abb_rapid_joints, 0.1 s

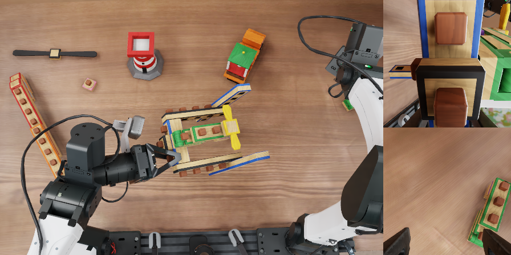R joints -13 98 71 -25 21 21, 421 -411 150, 47 -48 -74, -68 -73 4, 61. L joints -16 46 32 -23 56 -51, 179 55 219, 22 -91 -34, -4 -36 93, 31. Camera 27 25 885, 31 -2 -95, -3 -100 1
T_ROB_R: MoveAbsJ [-12.5,98.4,71.2,-24.6,21.0,20.9], vmax, fine, tool0;
T_ROB_R: g_MoveTo 60.7;
T_ROB_L: MoveAbsJ [-15.7,45.8,31.8,-22.9,55.8,-50.9], vmax, fine, tool0;
T_ROB_L: g_MoveTo 30.9;

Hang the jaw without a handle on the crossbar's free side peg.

T_ROB_R: MoveAbsJ [-14.0,103.7,60.9,-14.9,32.4,39.0], vmax, fine, tool0;
T_ROB_R: g_MoveTo 61.9;
T_ROB_L: g_MoveTo 0.0;
